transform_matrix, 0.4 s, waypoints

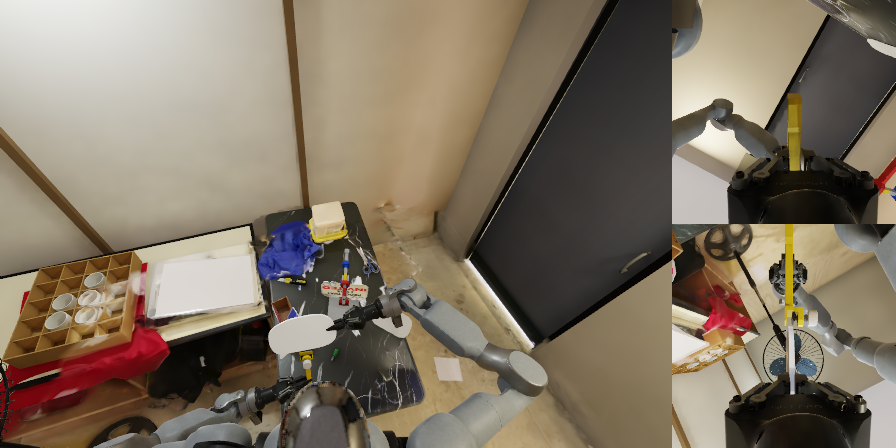R 352 0 428, -28 93 -22, -87 -15 47, 6. L 243 70 252, 29 -94 20, 86 16 -48, 14. Camera -47 -12 1398, 66 -1 -75, -1 -100 1
right matrix: -0.406 -0.869 -0.281 0.352 -0.325 -0.150 0.934 0.000 -0.854 0.471 -0.222 0.428; gripper: 0.006
left matrix: -0.416 0.863 0.286 0.243 -0.308 0.162 -0.938 0.070 -0.856 -0.478 0.199 0.252; gripper: 0.014

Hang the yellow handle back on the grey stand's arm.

right matrix: -0.402 -0.868 -0.291 0.348 -0.336 -0.156 0.929 -0.002 -0.852 0.471 -0.229 0.418; gripper: 0.000
left matrix: -0.416 0.862 0.288 0.243 -0.298 0.170 -0.939 0.069 -0.859 -0.477 0.187 0.253; gripper: 0.000
